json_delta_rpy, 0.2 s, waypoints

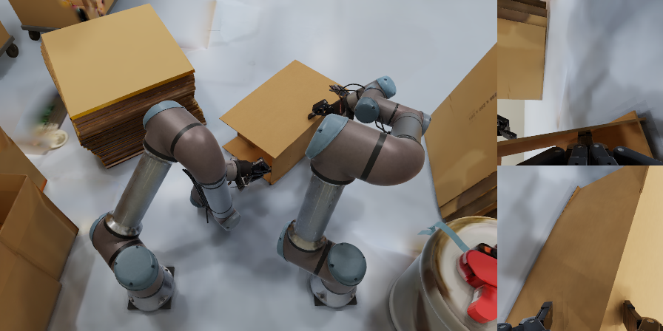R 576 -295 178, 17 62 -76, 20 74 64, 76. L 424 -120 80, 28 -88 -39, -11 38 -92, 1. Camera -335 -2 1211, 57 -2 -82, -2 -100 1

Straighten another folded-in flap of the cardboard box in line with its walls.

{"right": {"position": {"x": -0.2, "y": 0.1, "z": 0.1}}, "left": {"position": {"x": -13.5, "y": -9.0, "z": 1.9}, "rotation": {"roll": -0.2, "pitch": -0.1, "yaw": -0.1}}}
